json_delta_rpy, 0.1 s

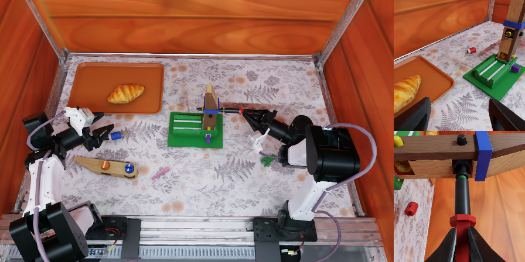R 359 -185 155, 54 84 -1, 1 0 100, 13. L 287 268 211, 66 -71 -24, -74 -67 -2, 51. Camera -146 5 957, 48 -2 -88, 0 -100 3

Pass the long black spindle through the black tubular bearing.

{"right": {"position": {"x": 0.2, "y": 2.3, "z": 0.1}, "grip": 0.00}, "left": {"grip": 0.57}}
